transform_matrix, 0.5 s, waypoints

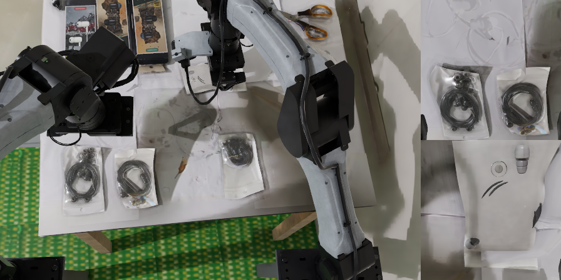R 417 -104 69, -4 -2 -100, 99 13 -4, 96. L 259 130 152, 16 0 -99, -1 -100 0, 89. Camera 2 -5 849, 31 -9 -95, -3 -100 8
right matrix: -0.133 0.990 -0.041 0.417 0.991 0.133 -0.023 -0.104 -0.017 -0.044 -0.999 0.069; gripper: 0.096
left matrix: 0.988 -0.006 0.156 0.259 -0.006 -1.000 -0.004 0.130 0.156 0.003 -0.988 0.152; gripper: 0.089

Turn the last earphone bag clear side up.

right matrix: -0.130 0.991 -0.012 0.427 0.991 0.130 -0.009 -0.115 -0.008 -0.013 -1.000 0.015
left matrix: 0.988 -0.005 0.157 0.259 -0.005 -1.000 -0.003 0.130 0.157 0.003 -0.988 0.151; gripper: 0.090
